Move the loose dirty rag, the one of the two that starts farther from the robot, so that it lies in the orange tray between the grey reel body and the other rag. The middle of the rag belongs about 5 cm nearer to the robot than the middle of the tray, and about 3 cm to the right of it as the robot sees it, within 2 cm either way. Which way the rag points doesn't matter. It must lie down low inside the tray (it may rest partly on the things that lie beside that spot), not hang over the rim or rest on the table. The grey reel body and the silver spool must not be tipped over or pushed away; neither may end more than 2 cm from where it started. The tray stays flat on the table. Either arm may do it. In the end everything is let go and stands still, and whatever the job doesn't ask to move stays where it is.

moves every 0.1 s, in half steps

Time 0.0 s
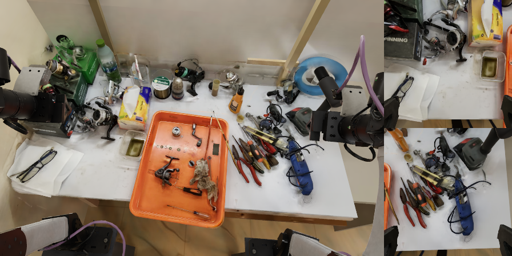C560 R589628327504586550600500491090 L412629340503587550600500494090

R476516499496498500470
R450532500490498501470
R430546500486496502483
R427544499488500501500
R436542500490504501500
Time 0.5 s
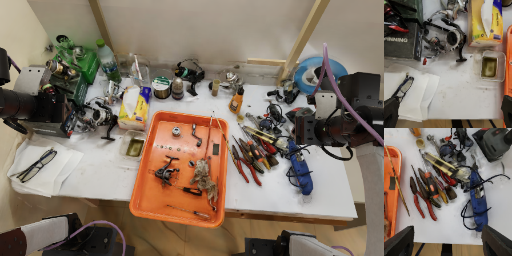C560 R577636327499591542600502498061 L412629340503587550600500494090

R437540499490506501500
R436540502490508501500
R434544502490508501500
R456536505492508499500
R456540505490508499500
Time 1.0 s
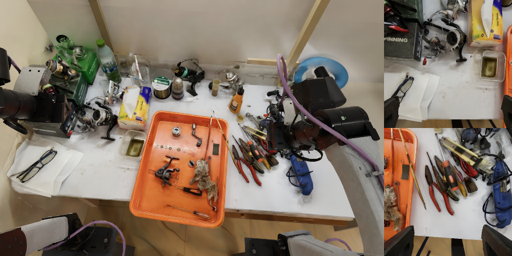C560 R563644326498594535600502500061 L412629340503587550600500494090

R450540506490506499500
R434548504486504500500
R450540502490504499500
R454538503490506499500
R450540502490506499500
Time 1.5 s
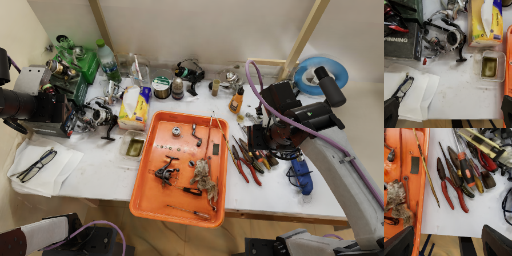C560 R552652326497596528600503501061 L412629340503587550600500494090

R434548502488502499500
R450540502490504499500
R452542502490504499500
R446542502488504501500
R432552500486500502500
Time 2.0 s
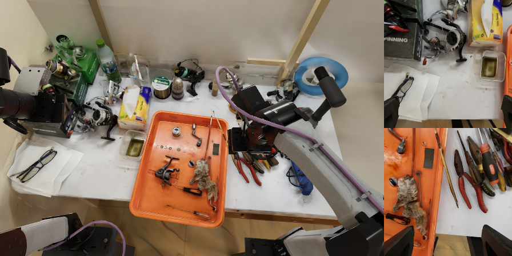C560 R540660327497598520600503502061 L412629340503587550600500494090

R445542498488502501500
R446540500488502503500
R443542499488502503500
R432554500486500504500
R444540501488500503500
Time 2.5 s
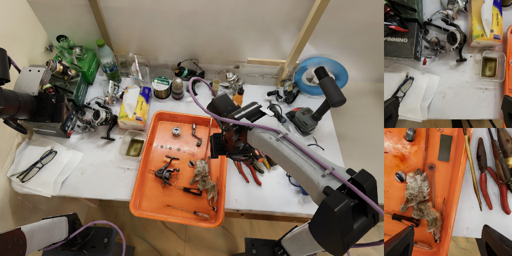C560 R529671326498599511600502504061 L412629340503587550600500494090

R446542502491500505500
R448542504491500505500
R444550505489498505500
R450546502489498505500
R458538503491500505500
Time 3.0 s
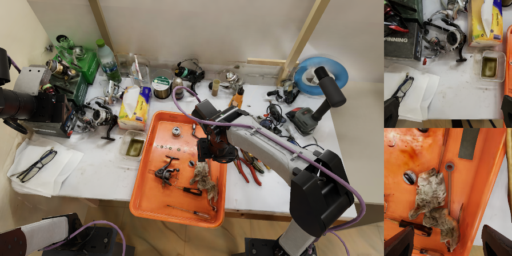C560 R521681326496600504600503505060 L412629340503587550600500494090

R466530502495500505500
R470526502495500505500
R476524501494500503500
R482522498492500503500
R483520496494500501500
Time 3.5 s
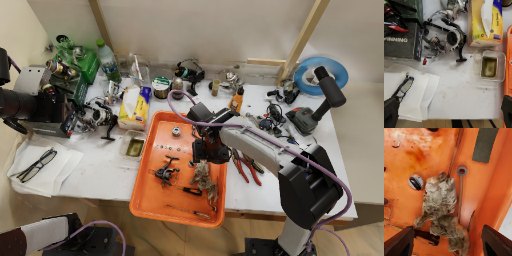C560 R518686327495600502600505505060 L412629340503587550600500494090

R483518496494498501500
R485518496494498501500
R485520496492498501500
R487516495494500501500
R489510495
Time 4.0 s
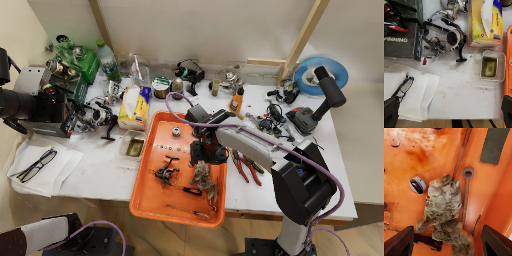C560 R516690327494600500600506506060 L412629340503587550600500494090

R491504495
R493502495
R495502493
R495502495
R497500494
